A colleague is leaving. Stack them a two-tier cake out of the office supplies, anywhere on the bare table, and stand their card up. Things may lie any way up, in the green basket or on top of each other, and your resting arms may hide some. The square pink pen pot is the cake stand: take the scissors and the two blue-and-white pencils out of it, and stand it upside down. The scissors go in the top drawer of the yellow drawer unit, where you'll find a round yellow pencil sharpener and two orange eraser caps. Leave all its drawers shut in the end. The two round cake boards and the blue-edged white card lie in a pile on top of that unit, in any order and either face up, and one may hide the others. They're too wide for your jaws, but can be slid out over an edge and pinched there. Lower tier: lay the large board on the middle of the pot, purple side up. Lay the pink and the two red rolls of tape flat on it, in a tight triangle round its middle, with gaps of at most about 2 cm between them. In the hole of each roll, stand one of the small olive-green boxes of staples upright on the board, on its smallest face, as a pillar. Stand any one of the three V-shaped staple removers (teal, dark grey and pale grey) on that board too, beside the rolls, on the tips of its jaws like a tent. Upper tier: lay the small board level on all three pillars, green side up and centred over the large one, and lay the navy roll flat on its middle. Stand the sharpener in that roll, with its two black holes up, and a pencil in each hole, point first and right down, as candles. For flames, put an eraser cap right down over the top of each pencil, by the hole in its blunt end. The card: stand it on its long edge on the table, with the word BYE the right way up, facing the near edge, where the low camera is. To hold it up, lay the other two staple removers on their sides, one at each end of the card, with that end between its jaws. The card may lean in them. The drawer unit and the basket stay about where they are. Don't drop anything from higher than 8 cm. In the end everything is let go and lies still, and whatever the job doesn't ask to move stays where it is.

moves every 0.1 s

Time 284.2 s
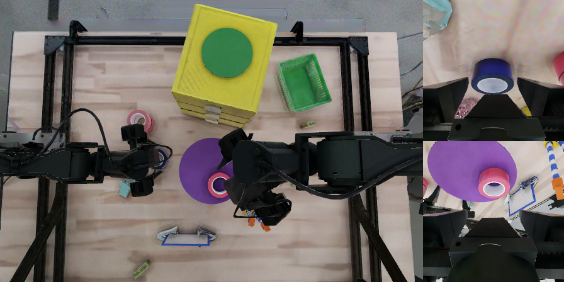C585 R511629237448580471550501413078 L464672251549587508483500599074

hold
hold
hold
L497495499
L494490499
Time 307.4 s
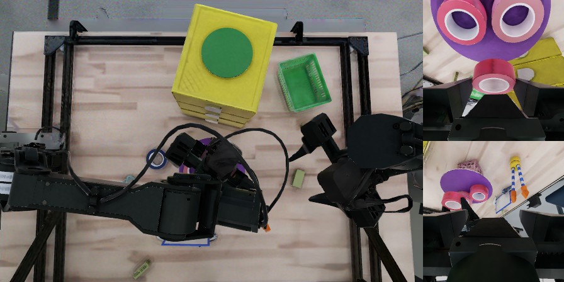C585 R543612241447580471550501413078 L509633252530586542419500558058

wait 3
L500504500500500499490
L500507501501499497490
L500512500
L501513501
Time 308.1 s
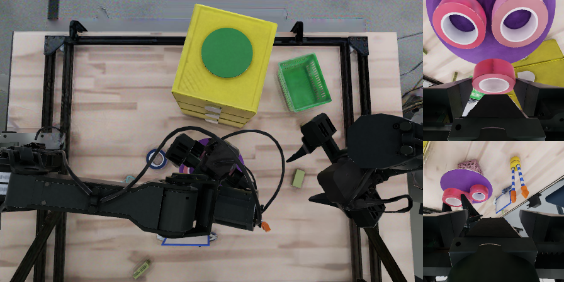C585 R543612241447580471550501413078 L509636253531585543418501558058

L501512500
L501511500
L500513500
L500512499
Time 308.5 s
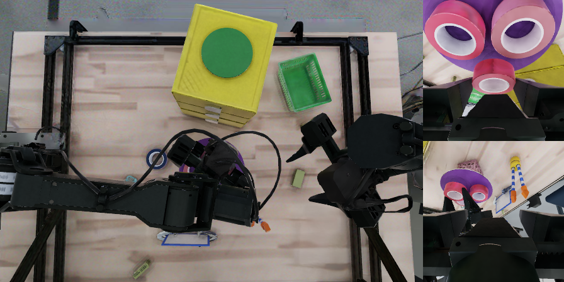C585 R543612241447580471550501413078 L509641253531585543418501557058

L500512500
L501512499
L501510500
L500508500
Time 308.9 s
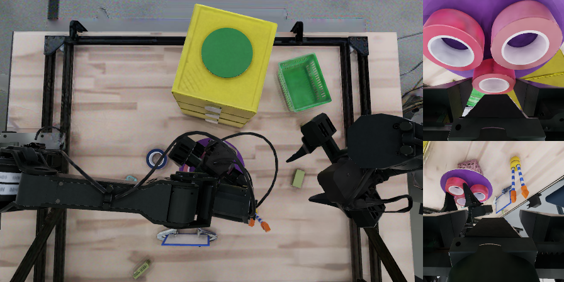C585 R543612241447580471550501413078 L509646253531585543418501557058

L500505500500501500515
L500502499499501500515
L500500500499500500512
hold
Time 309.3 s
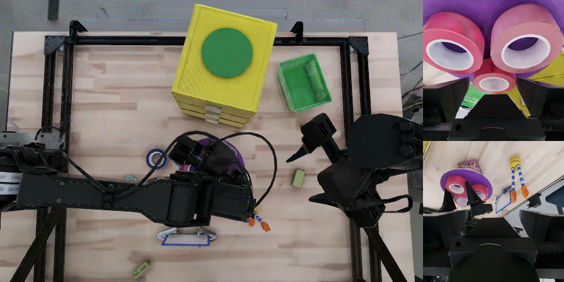C585 R543612241447580471550501413078 L509646253532585542418502558072

hold
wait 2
L498495497
L496490495
L495488494
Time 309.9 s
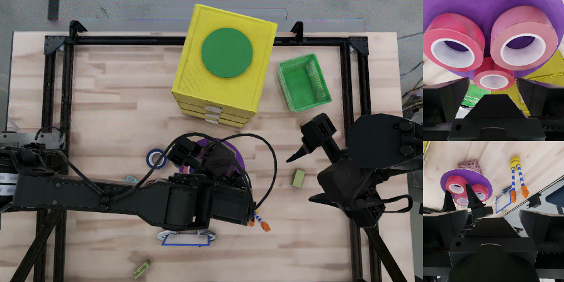C585 R543612241447580471550501413078 L508644252531585542419502558072

L495487494
L496486495
L496486495
L496486495
